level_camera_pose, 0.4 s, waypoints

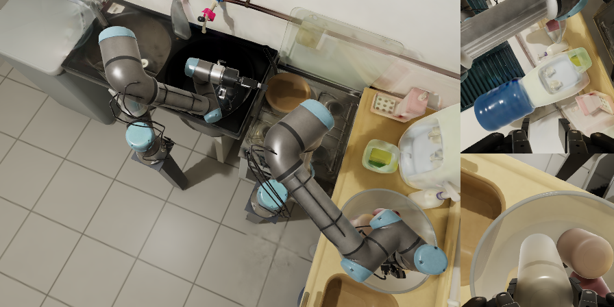R 572 1091 -49, 15 99 0, -2 0 100, 63. L 135 981 573, 95 0 -30, 14 89 44, 38. Camera 1369, 0 96 29, 100 0 0
R643773238515599500498500600063 L534745393595500470514589544038

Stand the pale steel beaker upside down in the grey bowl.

R643777237515599500498500600022 L534745393595500470513589544038
